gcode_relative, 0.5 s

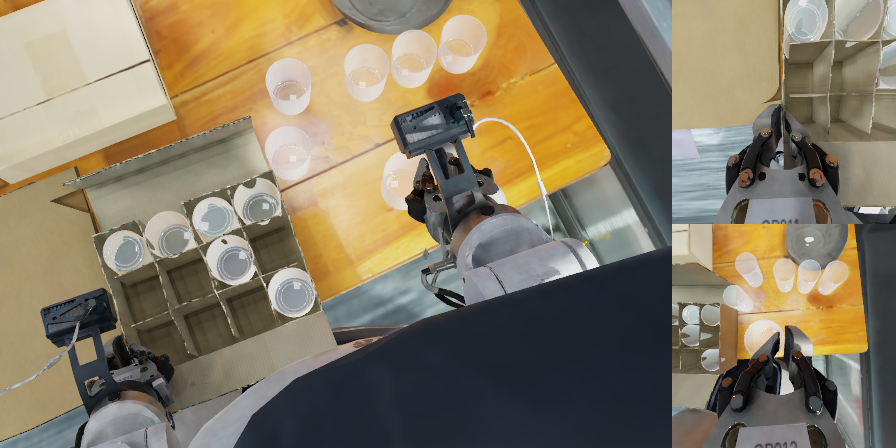R 332 -65 172, 65 22 -72, 28 -96 -4, 4. L 171 271 72, 51 15 -85, 28 -96 0, 2. Camera 114 49 1115, 17 -1 -98, -8 -100 0

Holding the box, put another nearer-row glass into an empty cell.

T1 G91 G1 X-24.3 Y110.4 Z-0.5 A0.0 B-0.1 C29.7 S0.0
T2 G91 G1 X0.0 Y0.0 Z0.0 A0.0 B0.0 C0.0 S0.0
